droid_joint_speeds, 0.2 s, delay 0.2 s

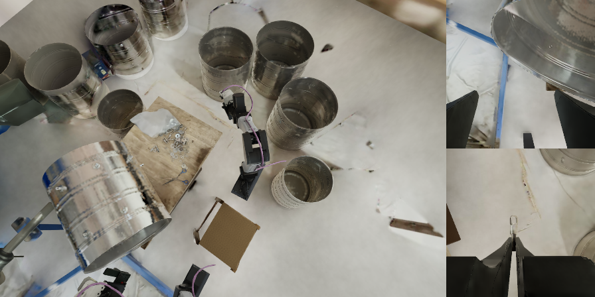R joints -51 87 44 -1 -18 -18, 264 -576 64, 66 -34 -67, -44 -90 2, 5. L joints 16 58 75 -51 14 10, 275 352 305, 83 -2 -56, -2 -100 0, 87. Camera -9 -16 1324, 14 -27 -95, -88 -48 0

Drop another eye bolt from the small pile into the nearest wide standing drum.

[-0.55, 0.52, 0.57, -0.16, 0.18, 0.13, 1.00, 0.00, 0.00, 0.00, 0.00, 0.00, 0.00, 0.00]
